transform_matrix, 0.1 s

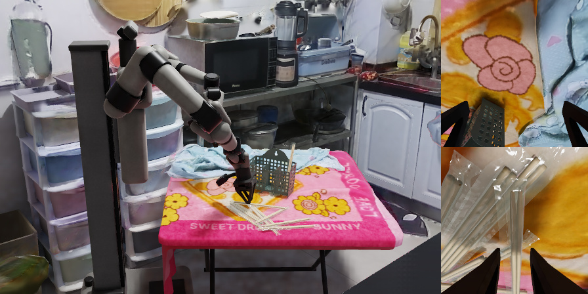R 404 -51 27, 20 -9 -98, 43 90 0, 29. L 303 180 189, -1 1 -100, -1 100 1, 89. Camera 37 -1744 871, 14 93 -34, 99 -15 0
right matrix: -0.883 0.426 0.197 0.404 0.416 0.905 -0.091 -0.051 -0.217 0.002 -0.976 0.027; gripper: 0.029
left matrix: -1.000 -0.011 -0.008 0.303 -0.011 1.000 0.009 0.180 0.008 0.009 -1.000 0.189; gripper: 0.089

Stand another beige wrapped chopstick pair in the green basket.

right matrix: -0.883 0.425 0.199 0.404 0.416 0.905 -0.087 -0.050 -0.217 0.006 -0.976 0.024; gripper: 0.030
left matrix: -1.000 -0.012 -0.008 0.303 -0.012 1.000 0.009 0.180 0.008 0.009 -1.000 0.189
